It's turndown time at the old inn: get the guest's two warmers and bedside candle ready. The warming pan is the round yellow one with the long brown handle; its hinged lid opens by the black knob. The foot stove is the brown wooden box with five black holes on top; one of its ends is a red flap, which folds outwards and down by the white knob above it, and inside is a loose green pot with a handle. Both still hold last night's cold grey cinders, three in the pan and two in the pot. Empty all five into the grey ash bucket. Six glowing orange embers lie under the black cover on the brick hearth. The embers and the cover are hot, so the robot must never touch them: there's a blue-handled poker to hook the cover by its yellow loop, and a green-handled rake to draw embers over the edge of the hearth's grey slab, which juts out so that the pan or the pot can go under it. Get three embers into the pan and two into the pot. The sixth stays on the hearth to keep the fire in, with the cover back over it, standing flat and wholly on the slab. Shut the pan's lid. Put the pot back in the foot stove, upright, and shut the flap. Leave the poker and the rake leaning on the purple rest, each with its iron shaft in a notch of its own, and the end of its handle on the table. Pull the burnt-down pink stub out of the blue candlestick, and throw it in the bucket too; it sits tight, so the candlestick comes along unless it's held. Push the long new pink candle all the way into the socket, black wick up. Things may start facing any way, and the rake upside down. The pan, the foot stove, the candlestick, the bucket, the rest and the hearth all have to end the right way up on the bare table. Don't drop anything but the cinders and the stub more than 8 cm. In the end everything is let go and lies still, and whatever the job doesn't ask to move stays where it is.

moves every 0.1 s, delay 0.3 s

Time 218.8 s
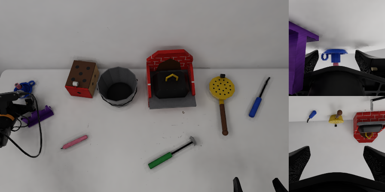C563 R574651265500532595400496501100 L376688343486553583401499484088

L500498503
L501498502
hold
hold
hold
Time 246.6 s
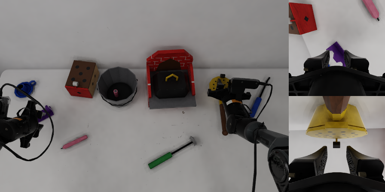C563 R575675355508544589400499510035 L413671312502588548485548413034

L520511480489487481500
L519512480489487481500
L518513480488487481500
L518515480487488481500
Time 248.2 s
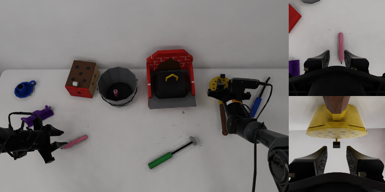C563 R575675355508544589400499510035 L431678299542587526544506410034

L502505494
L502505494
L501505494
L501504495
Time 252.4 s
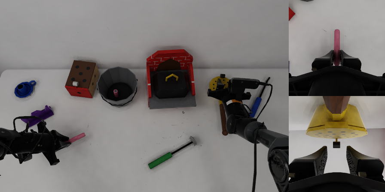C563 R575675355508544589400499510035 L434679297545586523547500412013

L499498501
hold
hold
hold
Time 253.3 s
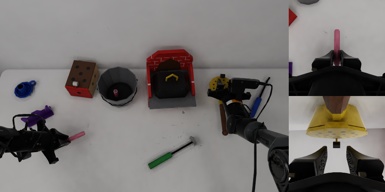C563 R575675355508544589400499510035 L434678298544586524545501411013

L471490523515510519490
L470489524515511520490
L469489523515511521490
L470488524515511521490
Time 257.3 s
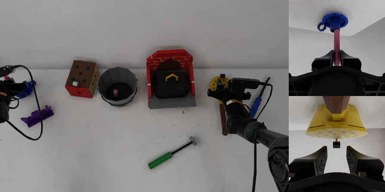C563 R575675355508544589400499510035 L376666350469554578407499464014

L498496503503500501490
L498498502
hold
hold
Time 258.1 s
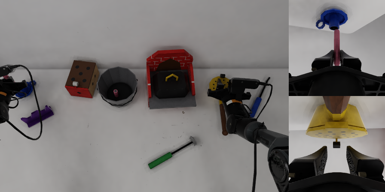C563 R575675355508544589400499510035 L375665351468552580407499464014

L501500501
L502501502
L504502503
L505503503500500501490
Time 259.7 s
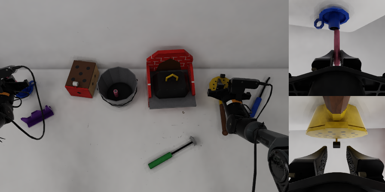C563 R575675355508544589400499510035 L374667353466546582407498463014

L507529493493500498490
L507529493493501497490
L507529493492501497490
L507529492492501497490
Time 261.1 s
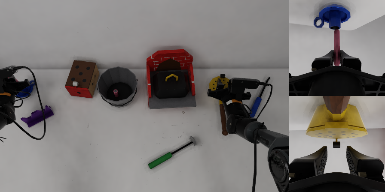C563 R575675355508544589400499510035 L374667354466543584407498463013

L506507491492500497490
L506499492492500497490
L506491493493501498490
L505491494495501498490
L504489497
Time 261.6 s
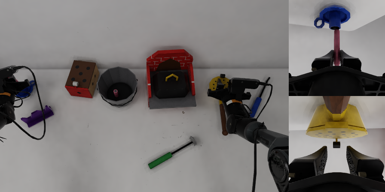C563 R575675355508544589400499510035 L375667354466545583407498463014

L503488499
L502487501
L501488501
L501488501
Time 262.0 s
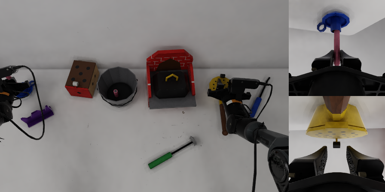C563 R575675355508544589400499510035 L376667351468552579407498463014

L501488501
L501488501
L501490501
L501494501
L501497501
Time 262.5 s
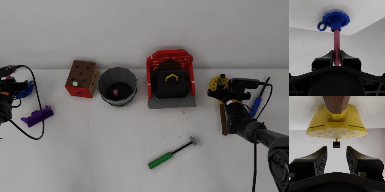C563 R575675355508544589400499510035 L376666352468552579407498464014

hold
hold
L501500501
L500501501
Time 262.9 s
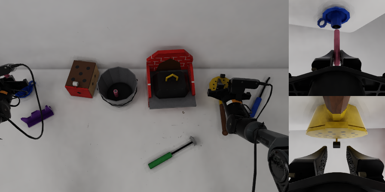C563 R575675355508544589400499510035 L376664352468551580407498464014

L500502501
L500505501
L500508501501500500490
L500510501
L500514501
L500517500
L501519500
L501519499
L501518498
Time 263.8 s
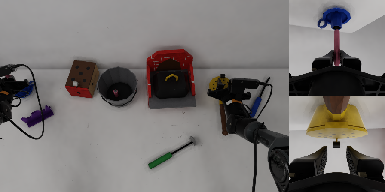C563 R575675355508544589400499510035 L376666352468550580407498464014

L501517498
L500518498
L500518498
L501516497
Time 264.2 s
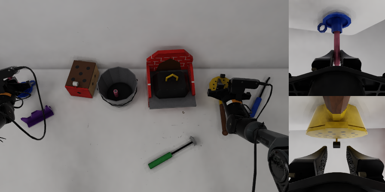C563 R575675355508544589400499510035 L376669353468549581407498464014

L501515497
L501516496
L501516496
L501516496
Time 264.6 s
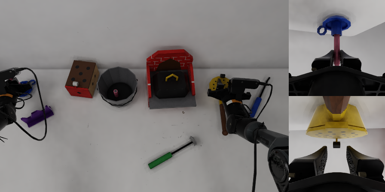C563 R575675355508544589400498510035 L376670353467548581407498464014

L501516495
L501516495
L501516495
L501515495
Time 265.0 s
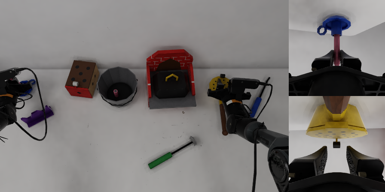C563 R575675355508544589400498510035 L376670353467548582407498464014

L501514495497500499490
L501511496
L501507497
L501506497
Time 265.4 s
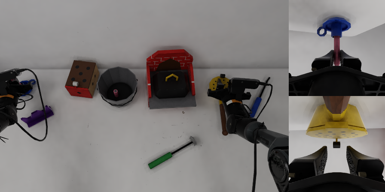C563 R575675355508544589400498510035 L376672353467548582407498464014

L501506497
L501506497
L501506498
L501505498
L501505498
L501505498
L501505498
L500504498
L500503499
L500502499
L500501499
hold
L500500499
L500500499499500500519
L500500499499500500519
L500499499500500500515
L498480508506500502500
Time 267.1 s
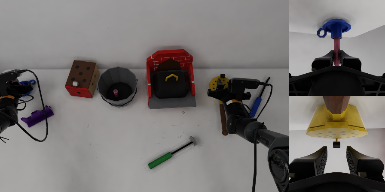C563 R575675355508544589400498510035 L376673353467548581407498464017

L496468514510500503500
L496470513509500503500
L497475511507500503500
L499482503505500501500
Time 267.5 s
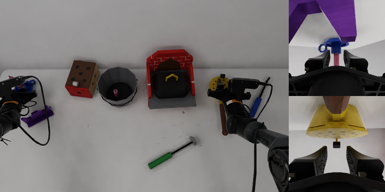C563 R575675355508544589400498510035 L377680349469556577407498464032

L502489496
L506489485
L509488474
L509492475
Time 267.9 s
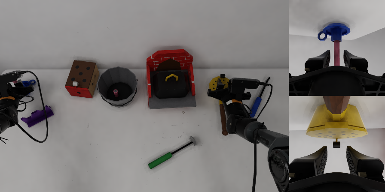C563 R575675355508544589400498510035 L376672352468549581407499464032

L507495480
L504500488
L503504492
L502506495
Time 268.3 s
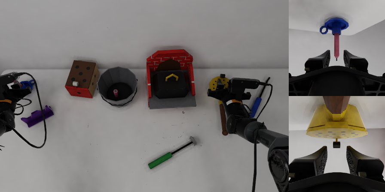C563 R575675355508544589400498510035 L378666346468548581407499464032

L502508495
L502508495
L502507495
L501506497
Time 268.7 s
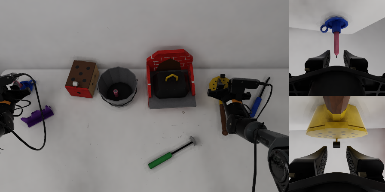C563 R575675355508544589400498510035 L379666345468548582407499464032

L501503498
L501502499
L501502499
hold
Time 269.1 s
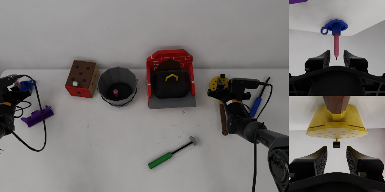C563 R575675355508544589400498510035 L379667344468549581407499463032

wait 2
R500501503
R500502505
R501504511
R501506514
R502508514
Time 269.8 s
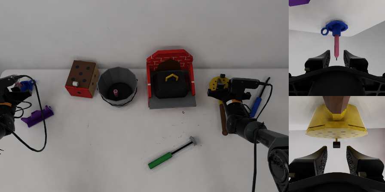C563 R575675355508544590400498510035 L379667344468549581407499464032

R502507511
R502507509
R501506508
R501506508
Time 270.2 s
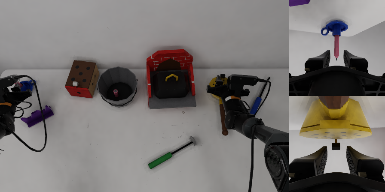C563 R575676360508543590401498510035 L379667344468549581407499464032

R501506508
R501505506
R501504504
R501504503
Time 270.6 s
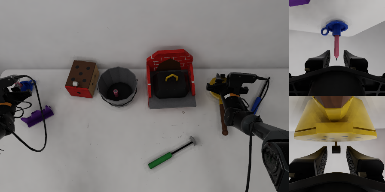C563 R576677363508543590401498510035 L379667344468549581407499464032

R501503502
R501503501
R501502500
R501502500
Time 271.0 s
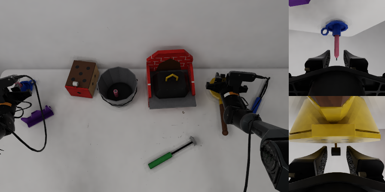C563 R576678364508543590401497510035 L379667344468549581407499464032

R501502500499499499475
R500502500499499500475
R500502500500500500486
R499501500500500500495
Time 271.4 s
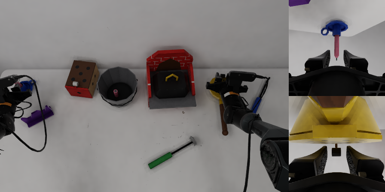C563 R576678364508544590401498510024 L379667344468549581407499464032

R499501500500500500495
R499501500500500500495
R499501500500500500505
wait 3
R500498499
R499495499
R499485495
R499475491
R498466485
R498462482
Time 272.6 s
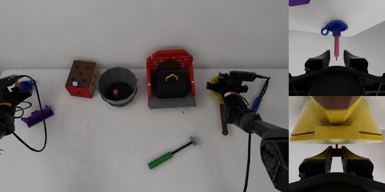C563 R576678364508544589401498510016 L379667344468549581407499464032

R497464477
R497468474
R496473470
R496476468
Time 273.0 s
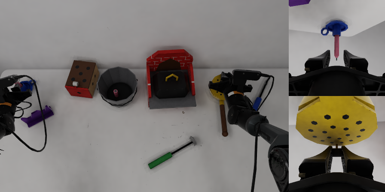C563 R576669359508544589401498510016 L379667344468549581407499464032

R496481466
R496485465
R496490464
R496494464
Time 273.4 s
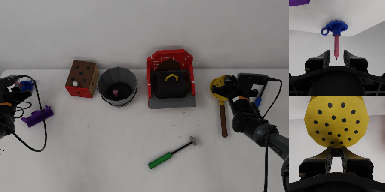C563 R575662349508544589401498510016 L379667344468550581407499464032

R496499465
R497502466
R497508468
R497512469
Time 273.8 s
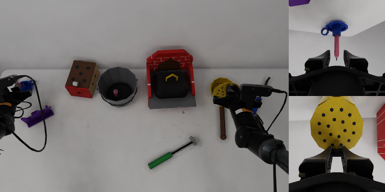C563 R574660339508544589401499510016 L379667344468550581407499464032

R497516472499500501500
R497518475
R497518478497499501500
R497518482497499501500
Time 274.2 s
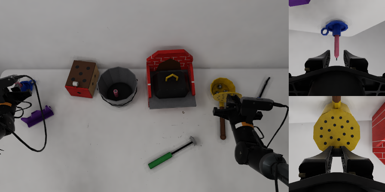C563 R573662330509541591401498511016 L379667344468550581407499464032

R497517486
R498513489
R498510491
R497509492
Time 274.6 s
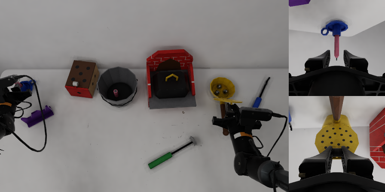C563 R573667325509543590401498511016 L379667344468550581407499464032

R497506494
R497505494
R498505494
R498504495
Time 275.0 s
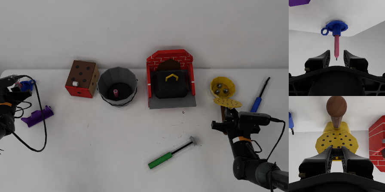C563 R573670323509544589401498511016 L379667344468550581407499464032

R498503496
R498501497
R498500497
R497500497500499500519
